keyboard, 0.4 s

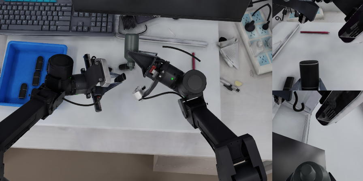R -11 885 422, -86 -21 46, -7 -85 -52, 38. L -57 991 385, 89 37 26, 23 11 -97, 20. Camera 1110, 0 94 34, 100 0 0

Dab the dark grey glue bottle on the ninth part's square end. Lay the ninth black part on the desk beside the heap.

R> a2 f1 w1 i21 e5 l12 x14 L> d10 r7 w5 k2 q6 l8 x12
